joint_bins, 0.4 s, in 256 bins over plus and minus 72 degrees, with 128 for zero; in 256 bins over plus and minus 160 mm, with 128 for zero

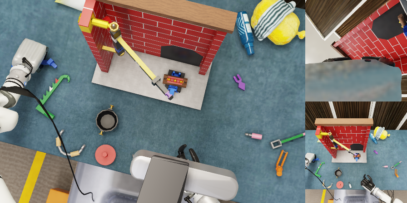R joints -12 -107 34 -86 -1 -27 43, 296 -104 114, 88 9 47, 31 64 -70, 23, tips -13 77 128, -11 123 133, -17 90 80, -35 89 75, -54 94 72. L joints -40 -83 -1 -50 -113 -33 -178, 482 426 21, -2 -24 -97, 100 -5 -1, 15, tips 20 76 128, 23 115 133, 24 86 78, 40 87 71, 58 93 65. Camera 195 -17 1360, 17 4 -98, 21 -98 0

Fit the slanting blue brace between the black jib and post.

128 128 128 128 128 128 128 69 128 128 128 128 128 128 128 128 128 128 128 128 128 128 128 143 143 138 112 168 81 122 0 128 128 128 128 128 128 128 128 128 128 128 128 128 128 128
